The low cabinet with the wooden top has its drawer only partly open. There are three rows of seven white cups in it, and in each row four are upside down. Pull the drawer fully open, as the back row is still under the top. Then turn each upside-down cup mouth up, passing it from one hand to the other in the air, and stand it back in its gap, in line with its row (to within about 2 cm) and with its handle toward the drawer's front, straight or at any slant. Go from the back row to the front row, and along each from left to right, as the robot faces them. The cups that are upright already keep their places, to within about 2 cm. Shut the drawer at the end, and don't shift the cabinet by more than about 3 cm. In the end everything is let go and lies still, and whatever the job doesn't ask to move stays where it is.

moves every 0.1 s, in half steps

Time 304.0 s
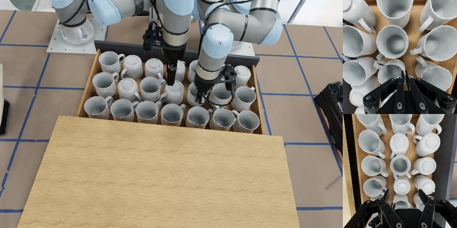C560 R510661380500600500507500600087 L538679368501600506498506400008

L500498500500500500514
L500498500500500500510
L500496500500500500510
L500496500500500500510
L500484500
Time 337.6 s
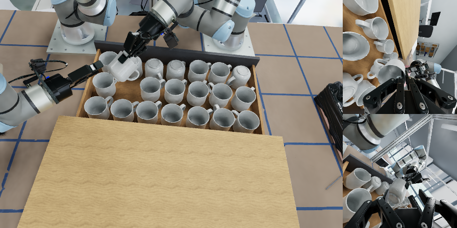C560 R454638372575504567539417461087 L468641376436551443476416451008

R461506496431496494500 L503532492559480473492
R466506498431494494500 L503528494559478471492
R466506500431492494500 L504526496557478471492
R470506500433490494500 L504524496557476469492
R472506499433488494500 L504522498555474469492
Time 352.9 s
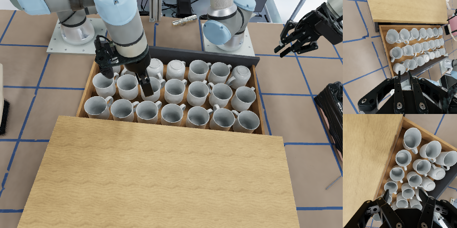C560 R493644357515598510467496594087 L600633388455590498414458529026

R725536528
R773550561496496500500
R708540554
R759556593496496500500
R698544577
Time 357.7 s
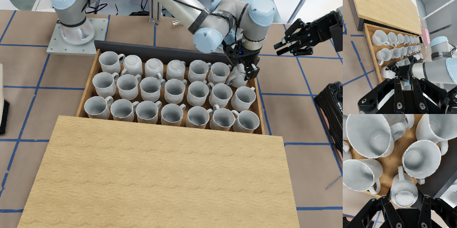C560 R587678403516599507463500593075 L598632391424565497437427527026

R502442500 L498498504500498534500
R502442500 L498496502500498534500
R502442500 L498496504500498534500
R502442502 L498496504500498534500
R500442502 L498496504500498532500
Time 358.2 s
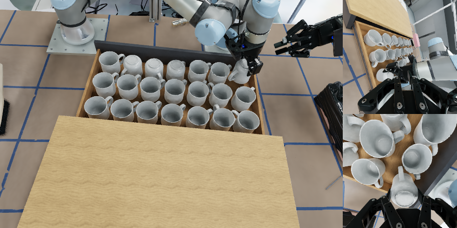C560 R587671403516599507463500593075 L598632392415552496449418526026

R500442502 L498496504500498532500
R500442500 L498496504500498532500
R500442500 L498496504500498534500
R500442500 L498496504500498534500
R498442498 L498496504500498534500
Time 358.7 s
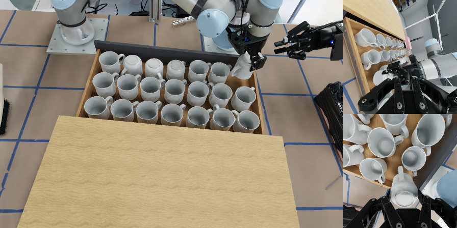C560 R587663403516599507463500593075 L597631393406535495465410526026

R496442496 L498496504500498534500
R493442495 L498496504502498534500
R489444491 L498496504502498534500
R487446489 L498498504502500534500
R484446488 L499498506502500534500
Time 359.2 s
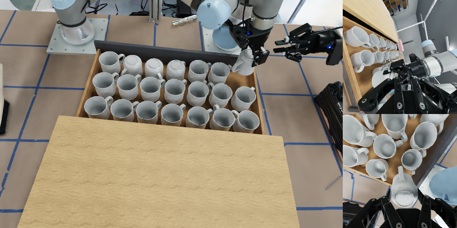C560 R586656402515599506463500593075 L597630393402518495481405525026

R482448486 L499498506500500534500
R482448486500498496490 L499496506500500534500
R482450486501496492490 L497496506500500534500
R482452488502494482490 L499496506502500534500
R482456488503490473490 L499496506502500534500
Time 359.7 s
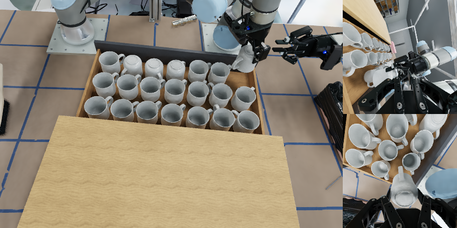C560 R583649400518598507462501592075 L597630394400500495498403525026

R485458490502488468490 L499496506502500534500
R487460489502488464490 L499496506502500534500
R489462491501486460490 L499498506502500532500
R489464491499486460490 L499498506501500528500
R491466493499486458490 L499498506500500520500
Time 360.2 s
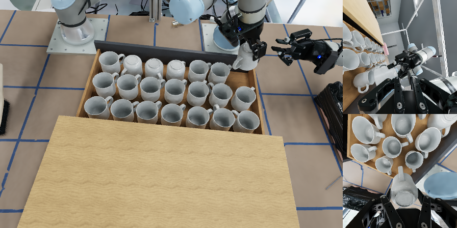C560 R581644399536593510456507590075 L597629395401484495514404524026

R491468493499486458490 L499498506500500514500
R491470493499488458490 L499498506499500508500
R491472495497488458490 L499500506
R491474495497488456490 L499500506
R493474495497488456490 L499500506
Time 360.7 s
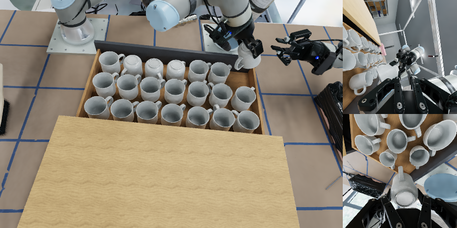C560 R580641398554583512453517587075 L596629396402480495519405524026

R494476497497488456490 L499500506
R494476497495488456490 L499500506
R494476497495490458490 L497498506
R494478497495490458490 L497498506
R496478496493490459490 L497498506
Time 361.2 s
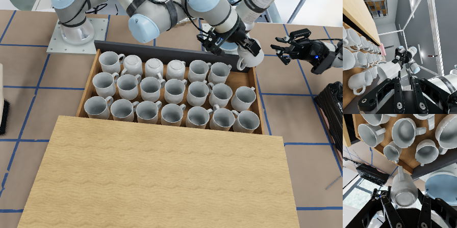C560 R579638397571569514454529584075 L596629397402479495519405524026

R496480498493490457490 L497498506
R496480498493492457490 L497500506
R496484498493492457490 L497500506
R496488498493492457490 L497500506
R496488498493492459490 L497500506
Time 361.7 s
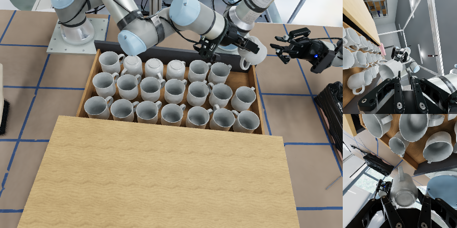C560 R579636396584552515459543580075 L596628398402479495519405524026

R496488500493494459490 L496498504
R496488500493494459490 L495498505
R496490500494496468490 L496498504
R496492500494496468490 L494500503
R494492501494496468490 L494500503
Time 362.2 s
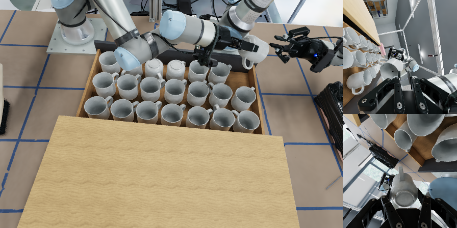C560 R579634396592536516466553578075 L595628398402479495519405524026

R496494500495496472490 L496500502
R496492500495498470490 L496500500
R496492500494498468490 L496500500
R496492500495498474490 L496500500
R496490498493498473490 L494500501
